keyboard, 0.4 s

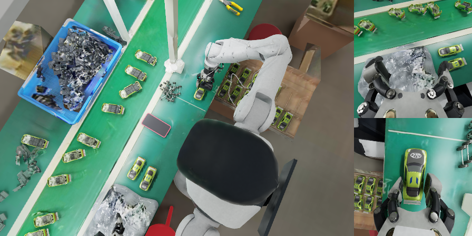R 154 1220 377, -20 82 -53, -94 -1 33, 53. L -327 1044 -342, -58 59 56, 68 -3 73, 120. Camera 1253, 0 99 15, 100 0 0

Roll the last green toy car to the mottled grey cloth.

R> a37 f2 s88 x6
